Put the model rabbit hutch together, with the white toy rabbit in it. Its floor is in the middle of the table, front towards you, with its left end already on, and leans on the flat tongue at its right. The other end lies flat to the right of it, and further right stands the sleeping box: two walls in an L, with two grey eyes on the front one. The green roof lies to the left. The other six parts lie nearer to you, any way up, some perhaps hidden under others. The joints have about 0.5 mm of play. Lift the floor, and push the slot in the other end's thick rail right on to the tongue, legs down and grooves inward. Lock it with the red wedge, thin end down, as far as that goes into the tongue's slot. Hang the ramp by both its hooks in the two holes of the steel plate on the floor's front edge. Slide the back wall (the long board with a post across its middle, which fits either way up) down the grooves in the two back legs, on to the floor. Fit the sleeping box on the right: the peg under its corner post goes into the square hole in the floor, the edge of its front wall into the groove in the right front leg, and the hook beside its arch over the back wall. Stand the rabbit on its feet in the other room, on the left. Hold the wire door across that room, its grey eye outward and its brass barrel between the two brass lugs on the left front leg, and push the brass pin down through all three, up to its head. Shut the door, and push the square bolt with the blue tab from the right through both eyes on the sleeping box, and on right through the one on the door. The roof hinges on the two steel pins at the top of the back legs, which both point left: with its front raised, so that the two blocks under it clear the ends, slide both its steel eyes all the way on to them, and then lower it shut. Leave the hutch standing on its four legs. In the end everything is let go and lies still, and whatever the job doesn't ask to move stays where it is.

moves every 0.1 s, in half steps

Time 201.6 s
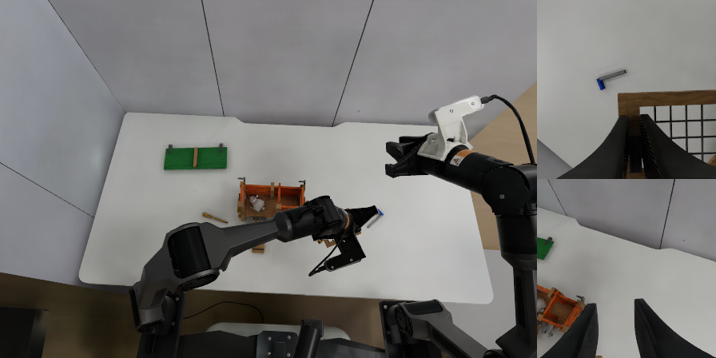C565 R561637335464565567591509540024 L552699312546587516416549475008

L428468551531504517493
L432470549529504517493
L428468547529504517493
L424466550531506517493
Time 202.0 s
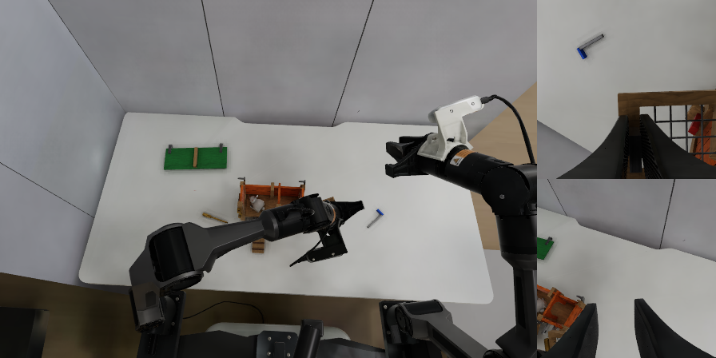C565 R561637335464565567591509540024 L542697317539588526412544483008

L432468545529504515493
L430466545531506519493
L426464546535508520493
L442470537527508517493
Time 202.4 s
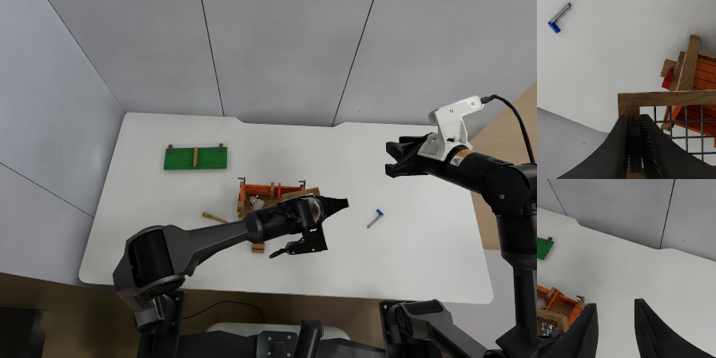C565 R561637335464565567591509540024 L530693323531587539407535495008

R482520499498490500500 L447470533529510517493
R464538498494480502500 L447470531533514518493
R448556496492472506500 L455470526533518520493
R438560497494468508500 L469472518531522521493
